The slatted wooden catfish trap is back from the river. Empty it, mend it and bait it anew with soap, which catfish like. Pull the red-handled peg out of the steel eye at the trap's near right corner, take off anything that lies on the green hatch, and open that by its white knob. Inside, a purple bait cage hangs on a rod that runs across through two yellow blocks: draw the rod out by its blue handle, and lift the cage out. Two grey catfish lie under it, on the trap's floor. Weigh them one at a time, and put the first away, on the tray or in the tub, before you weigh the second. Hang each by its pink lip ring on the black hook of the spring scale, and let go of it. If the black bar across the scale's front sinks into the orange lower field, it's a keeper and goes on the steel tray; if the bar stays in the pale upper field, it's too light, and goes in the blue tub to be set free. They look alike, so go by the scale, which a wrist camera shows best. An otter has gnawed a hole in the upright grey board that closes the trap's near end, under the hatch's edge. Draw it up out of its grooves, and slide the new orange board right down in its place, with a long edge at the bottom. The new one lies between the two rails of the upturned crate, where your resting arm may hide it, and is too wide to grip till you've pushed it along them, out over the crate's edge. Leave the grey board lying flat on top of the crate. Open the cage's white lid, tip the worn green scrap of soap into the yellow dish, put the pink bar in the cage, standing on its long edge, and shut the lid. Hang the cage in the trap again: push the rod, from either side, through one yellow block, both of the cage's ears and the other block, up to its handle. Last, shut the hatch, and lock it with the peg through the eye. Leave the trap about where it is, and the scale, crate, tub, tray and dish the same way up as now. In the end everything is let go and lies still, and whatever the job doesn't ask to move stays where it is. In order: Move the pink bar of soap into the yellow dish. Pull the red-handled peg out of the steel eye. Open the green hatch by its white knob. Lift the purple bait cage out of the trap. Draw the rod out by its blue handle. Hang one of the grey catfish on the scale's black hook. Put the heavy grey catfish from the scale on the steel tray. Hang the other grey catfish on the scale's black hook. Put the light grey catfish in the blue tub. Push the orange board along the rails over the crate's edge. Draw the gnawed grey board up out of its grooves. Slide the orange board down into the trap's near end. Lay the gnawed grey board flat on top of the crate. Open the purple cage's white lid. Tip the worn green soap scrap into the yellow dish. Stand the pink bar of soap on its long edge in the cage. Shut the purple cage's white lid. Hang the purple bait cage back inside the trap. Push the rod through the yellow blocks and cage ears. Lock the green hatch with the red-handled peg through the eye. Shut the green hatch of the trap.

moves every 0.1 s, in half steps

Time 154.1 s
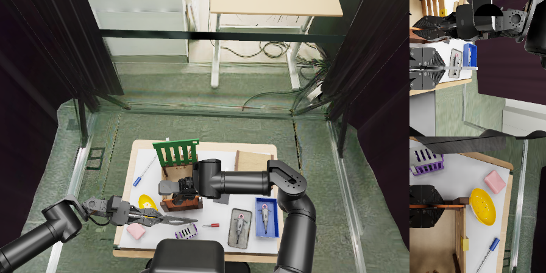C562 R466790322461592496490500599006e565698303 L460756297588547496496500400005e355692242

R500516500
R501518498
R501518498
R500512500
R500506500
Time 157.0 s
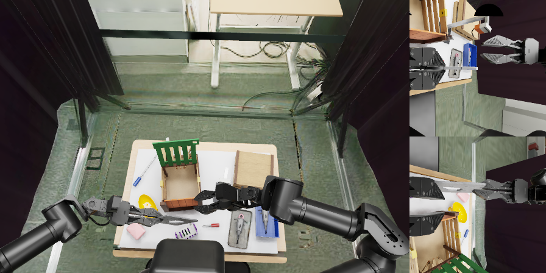C562 R491748307423563502502499600025e615689264 L460756297588547496496500400005e355692242

R480432419499504519500
R475462448499502513500
R476494478
R478506489501500503500
R483506489
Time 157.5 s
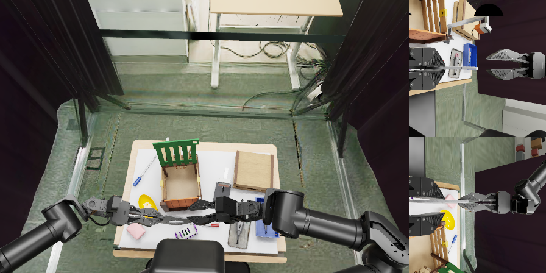C562 R486742298418557504504499600025e617688260 L460756297588547496496500400005e355692242

R485506490
R486504492499500502500
R486504492
R486504492
R490504494
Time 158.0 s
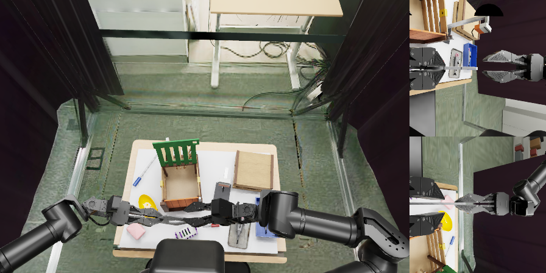C562 R482742297417556504505499600025e616690263 L460756297588547496496500400005e355692242

R496504494e499512497
Re501510496
hold
hold
hold
R485508501
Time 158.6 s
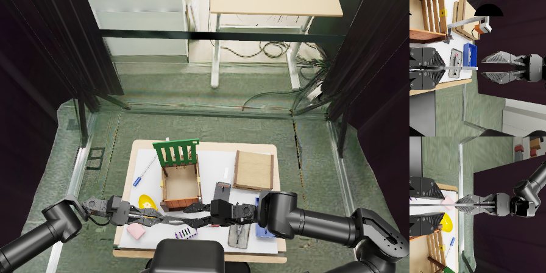C562 R481743296417556504505499600025e615691264 L460756297588547496496500400005e355692242

R473516503
R472520500
R477518500
R487510499
R492510499
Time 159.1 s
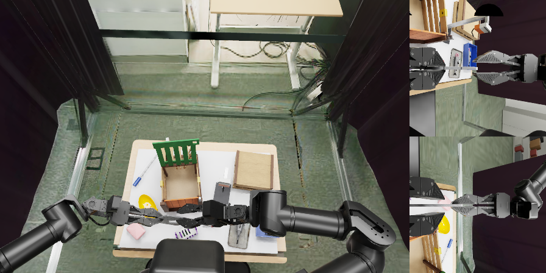C562 R476746296417556504504499600025e611695270 L460756297588547496496500400005e355692242

R491512501
R489512500
R489510502
R489512502
R489512500
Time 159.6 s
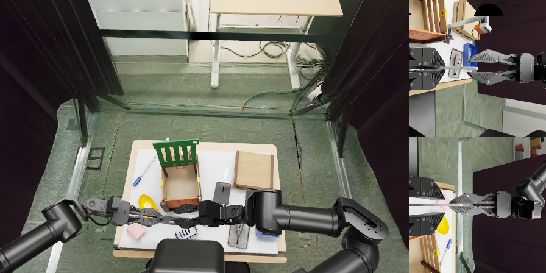C562 R473748297417556504504499600025e609696272 L460756297588547496496500400005e355692242

R494508498499500502475
R500504500499500502475
R502504501498502499483
R503504503501502498495
R503504503501500498495
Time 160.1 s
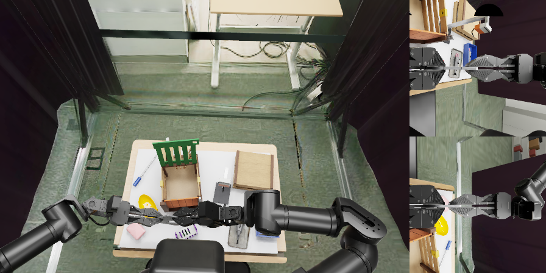C562 R472748296417555503504500600006e609697273 L460756297588547496496500400005e355692242

R503502503500500500495
R503502503
R503504503
R503504503
R501502503
R501502503
R503502503
R503504503
R501502503
R501502503
R501502503
R503504503
R503504503
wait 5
L500500500500500500514
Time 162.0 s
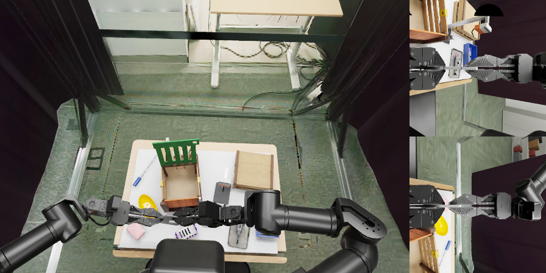C562 R472749296417555503504500600006e609697272 L460756297588547496496500400006e355692242

L500500500500500500513
L500500500500500500511
R497496497
R497496497
R497496497
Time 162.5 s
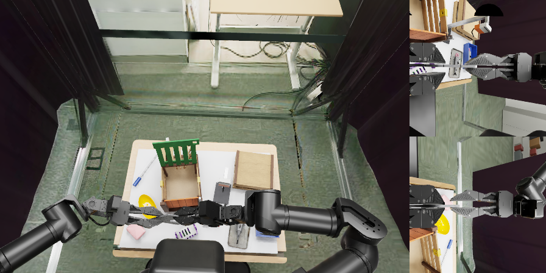C562 R473749297417556504505500600006e609697272 L460756297588547496496500400017e355692242

R497496497
R497498497
R498498499 L500500500500500500517
L500500500500500500517
L500500500500500500513
L500500500500500500505
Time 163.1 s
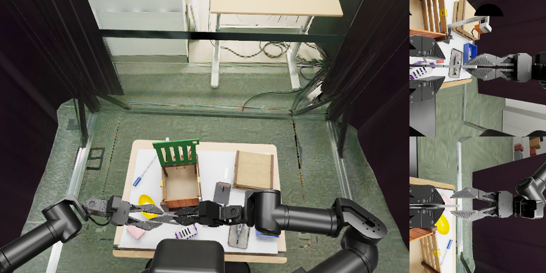C562 R473749297417556504505500600006e609697272 L460756297588547496496500400033e355691241

hold
hold
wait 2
L471486502
L445472502
L440470511
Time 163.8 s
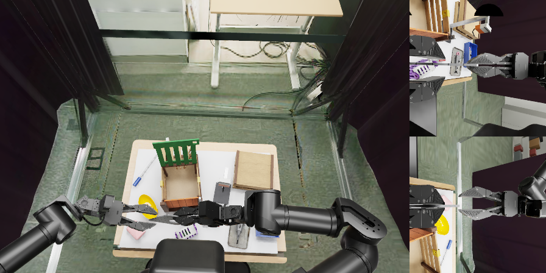C562 R473749297417556504504500600006e610697271 L453753296588546495495499400034e355691237

R527486497 L466486506
R553472497503502499495 L482502502502496501500
R567466504505504498495 L489508496
R542476501 L491508496
R547494505508504497495 L495510496499496502505
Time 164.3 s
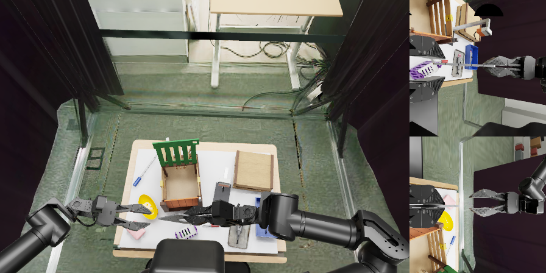C562 R484743296417556506505497600006e617691260 L449752296588547498497500400034e355690232

R563506499511504494495 L498516493499494502505
R575512499512508492495 L502518488
R549510495506506496495 L502512490
R549512495506506496495 L501512492500498500500
R563514497511506494495 L500516494500496500500
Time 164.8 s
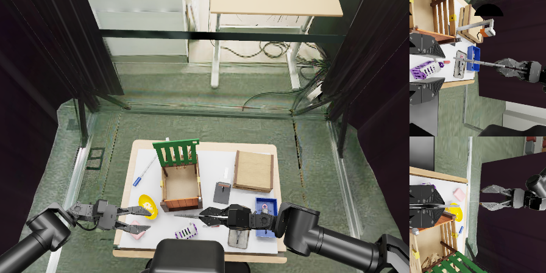C562 R499745297421559515509486599006e622685242 L449756295588547500500500400038e355690231

R576518497512508492495 L502518490500496500500
R552514494507506494495 L501512492
R552514494507506494495 L501512492500496500505
R564512495511506494495 L501514492500496500505
R576518497509508493495 L502518490
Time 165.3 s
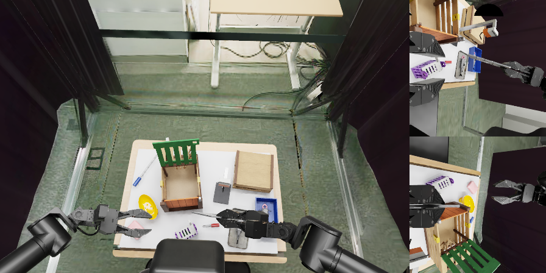C562 R514747296425561525512474596006e622677222 L450759293588547503503500400042e355690229

R555516498507506494495e491462456 L500514494500498500500
R555516498507506494495e488460463 L500514494500496500500
R566516496509506493495 L499516491
R580520499512510492495 L500518489497496501500
R555516498507508494495 L498514493
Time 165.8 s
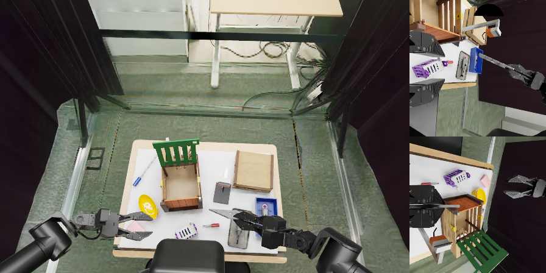C562 R530750296430562535515464592006e618668210 L450762291588547505506500400043e355690229

R555518502509508493495 L501514492500496500505
R564518506516508491495 L502518490500496500505
R569522505512510492495 L501520487499496502500
R561528515517510489495 L500522489499494502500
R561534526525512486495e500496504 L501524486500494500500e499494508
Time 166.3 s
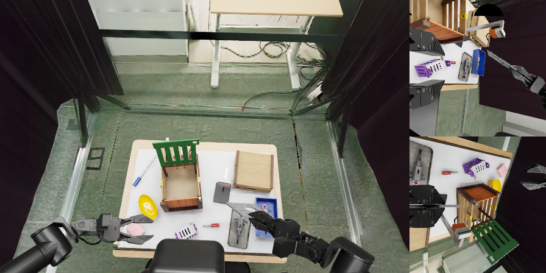C562 R545754300438561550517448584006e616666205 L450767289588547509510501401047e356690228

R535524514514508492495e502496507 L500516489e498494510
R519530518514508492495 L500520489497498501505
R520536542527512487495 L502522490500494500505
R517546550528514483495 L500528483500494500506
R510546551529514486495 L500530483498494499500
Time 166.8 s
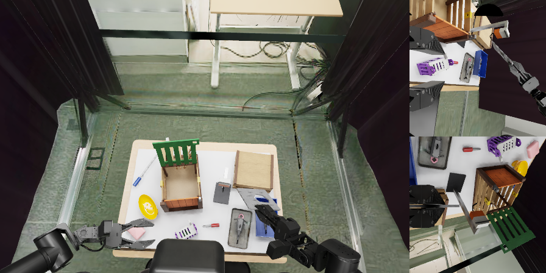C562 R551762309450555567518431570006e619670210 L451771286588547513514501401051e355690230

R499528525517508494495 L500518489
R501532524516508491495 L501518487499498502500
R512538547527512485495 L501524487499496502500
R500532528516506491495 L500518489
R501532526516506491495 L500518489500496500505
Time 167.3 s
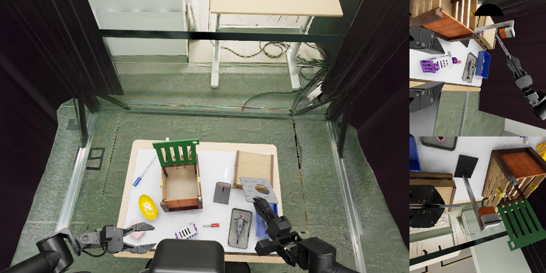C562 R553770320463543582516415551006e622682225 L451776284587547516518500402054e355691231

R512538547527512485495 L501522487500494500505
R501534526514506491495 L499520487
R495534524514506491495 L500518489499498502500
R506540545525512486495 L502522490502496501500
R493538529517506489495 L501518487
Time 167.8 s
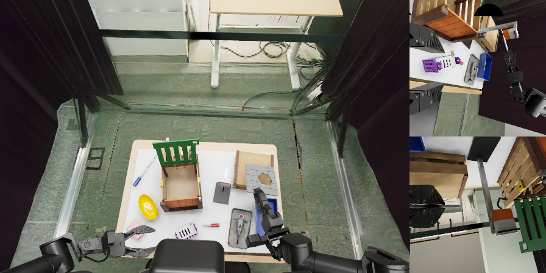C562 R554777331474528593510405531006e620697243 L452780282586547520522500402058e355692233

R487540529514504492495 L498518489497498501505
R487546540517508489495 L499518491499496502505
R479550550520508488495 L501518487500496500500
R480556540516506491495e454578542 L501522486498494499500
R487566527511504494495e454572525 L502528484
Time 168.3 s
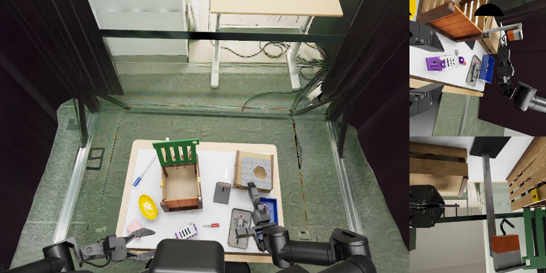C562 R551789342482515597503401516006e611713258 L452785279585547523526500403062e356694238

R496570509 L508540486499492502505
R500568500 L513548494500488500505
R503544497498500499519 L521560495498490499500
R503522499498500499519 L525568501497488501500
R502510501501500498516 L522558500497490501500e524548559
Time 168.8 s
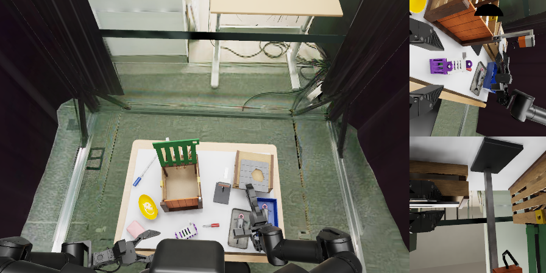C562 R551800343482515597503401515019e605721260 L457798281582546533537500407066e360703255

R501508498501500498507 L520550497497492501500e524546537
R501508496 L519546507499490502500
R503506499 L519538505500492500500
R503506499 L513532505500494500500
R501504498 L509526504497496501500
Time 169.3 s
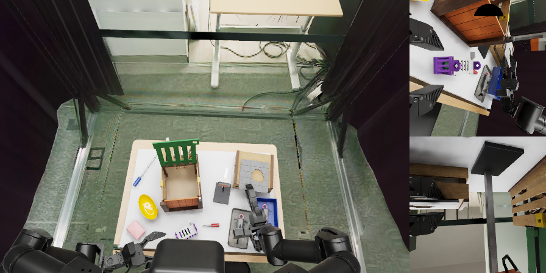C562 R550801342482515597502401515024e604722260 L462807282580547539544500410066e365713263

R501504498 L507520505500496500500
L507516505500496500500
L506514502
R503506499 L501506503
R503512499
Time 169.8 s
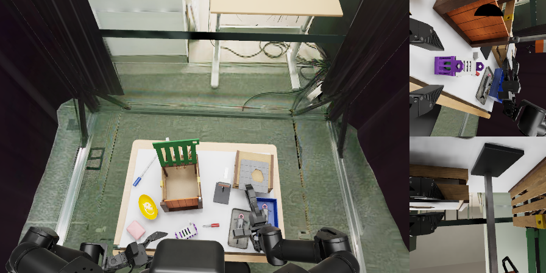C562 R550802342482514597502401515024e604723260 L463810283579547540545499411066e367716265

R501514498
R501514498
R501508498
R503504499
hold
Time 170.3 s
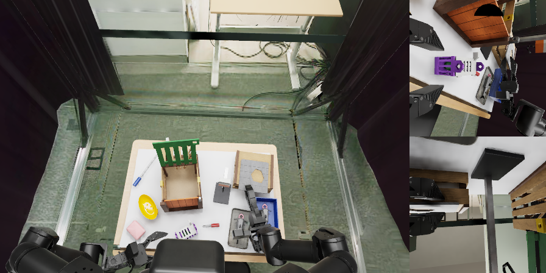C562 R550804342482514597502401515024e603724260 L463810283579547540546499411066e367716265

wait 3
R496500481
R495498464
R493500452
R494502450
R501504470498500499488
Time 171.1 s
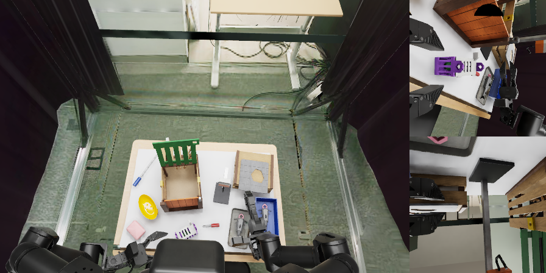C562 R549803335483514598502401515024e603724258 L463810283579547540546499411066e367716265

R511506489498500499488
R516502498500500500479
R516502498500500500485
R513502516500500500492
R509502533
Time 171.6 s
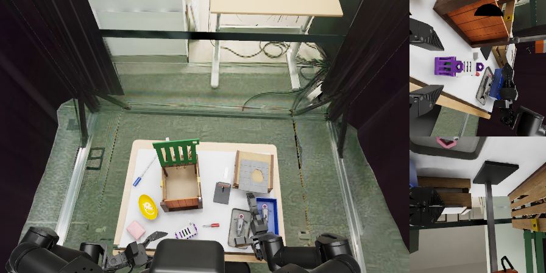C562 R552805335483515597503401516000e605723257 L463810283579547540546499411066e367716265

R507500543
R506498545
R508472497498502499514
R508448447496504500505
R496454438483512506505
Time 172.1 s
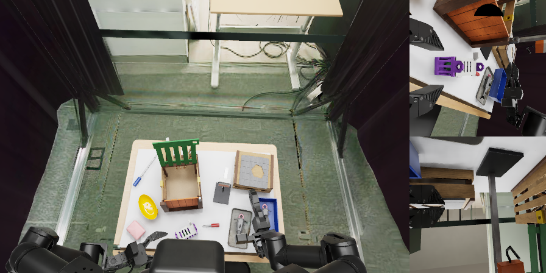C562 R554799336485516598503401517006e607720257 L463810283579547540546499411066e367716265

R485468456471520508500e523478474
R473466470470522510505
R475466471472524511505
R474466468472524511506
R472464472472522511505
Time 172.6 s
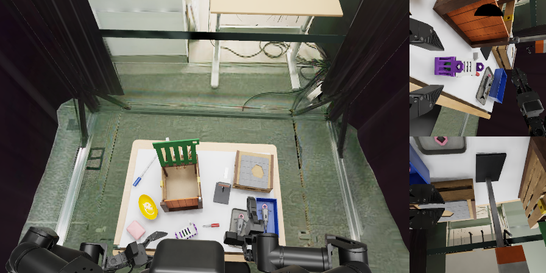C562 R551793326504542591516410541008e610717254 L463810283579547540546499411066e367716265

R470464473472522511507
R473462477473522509505
R471462476472522511507
R474464477474524511505
R478470479474520518506
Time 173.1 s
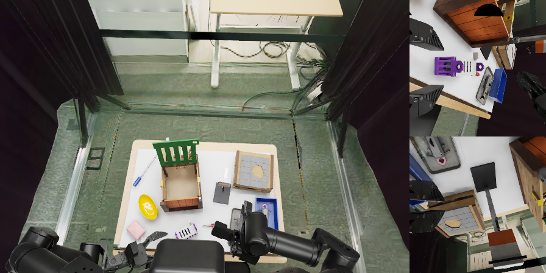C562 R545785317516565574532425558017e602728254 L463810283579547540546499411066e367716265

R484482487480512514505
R498484506498510495500e512308685
R495482490488516493500e462226753
R511474478476526491500e446232728
R544464476467538485500e444246684
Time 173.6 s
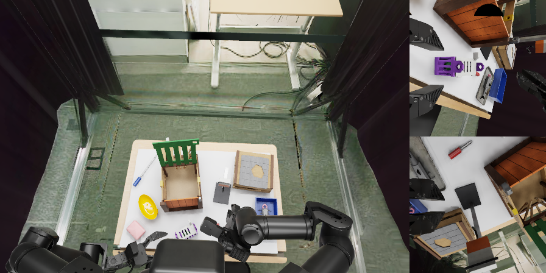C562 R529783311508579560545443569021e597712278 L463810283579547540546499411066e367716265

R555462485462548481506e436274643
R539460494462550483506e429314606
R494468510469542490505e422374573
R448482518480524501500
R458498503486512503500
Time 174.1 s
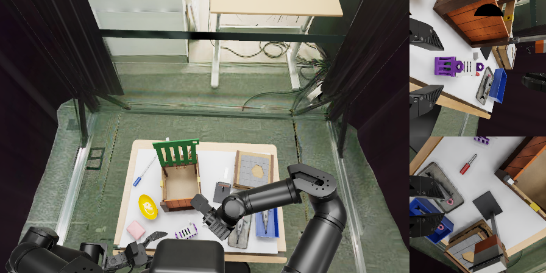C562 R527779307526592528564462567027e582683299 L463810283579547540546499411066e367716265

R453502505488512504500e449470525
R438510500481516505500e433466530
R439506508483514504500
R440510507483514504500
R432512504481516505500
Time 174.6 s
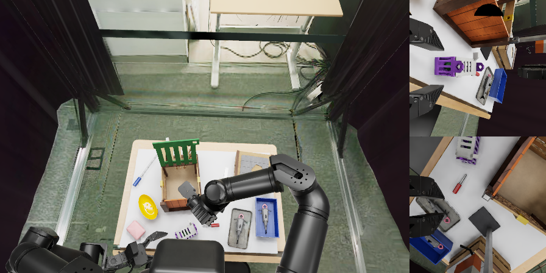C562 R513781307524596511573474563027e569679304 L463810283579547540546499411066e367716265

R432512499481514505500e443506514
R433512502481514505500e444512511
R431512501481516505500
R434512500483516506500
R432512499481514505500
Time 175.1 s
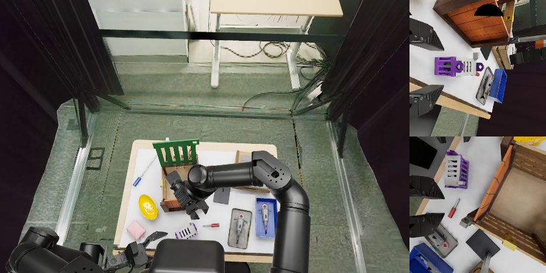C562 R496784306519598490583489555027e555683307 L463810283579547540546499411066e367716265

R432514499481516505500e454558497
R438514500483514506500e462566494
R460512493485510505500
R478520496493504502500
R487528499
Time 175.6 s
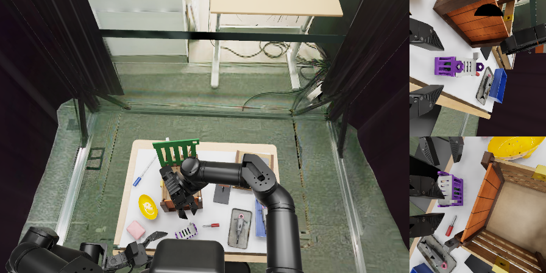C562 R483788306514596476588499547027e546694306 L463810283579547540546499411066e367716265

R491532496497500501500e493542491
R495526496e497542490
R492522493
R494516498498502499500
R494514498
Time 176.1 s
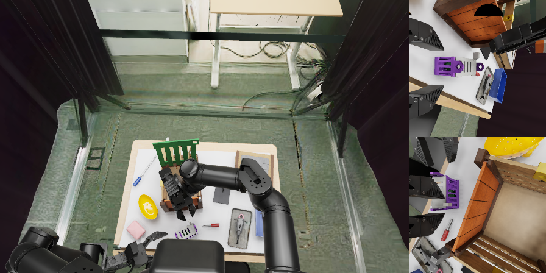C562 R481793306514596475589499546027e544701305 L463810283579547540546499411066e367716265

R496514499
R497516497e498524493
R499514497499500502500e501524492
R496508494
hold
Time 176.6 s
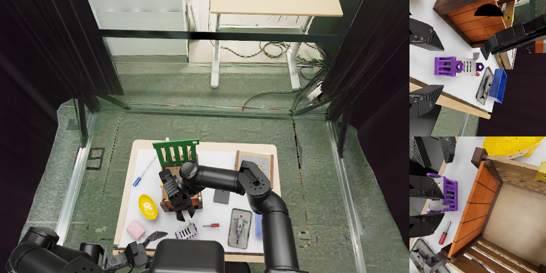C562 R480796305513596474589500546027e543705304 L463810283579547540546499411066e368716265

hold
hold
R503522497 L523514513
R507544494 L545526528
R508544490 L547524527
R506536490 L533520519
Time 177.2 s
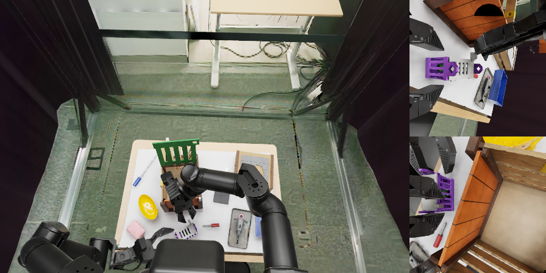C562 R481802305512596474589501546027e543707303 L470814287579547540546499411066e372720269

R505528491e495526490 L525518512
R506524490e498526489 L525516512
R501512492498500499495 L515510506502500501495
R501504498498498499495 L504504500502500501495
R500500500500498500494 L500502496500500500494
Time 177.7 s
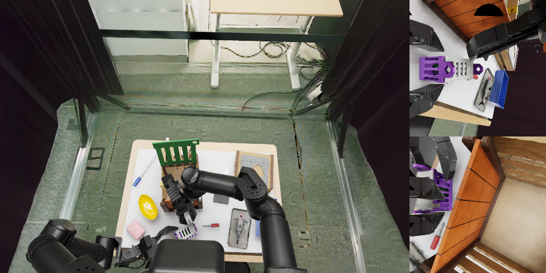C562 R482806303513596474588500547024e542711301 L474817290578547541546500411063e375723271

R498500499500500500494 L501502498500500500494
R500500500500500500494 L501500498500500500494
R500500500500500500494 L503498499500500500494
R500500500500500500494 L503498497500500500494
R500500500500500500494 L501500496498502499494
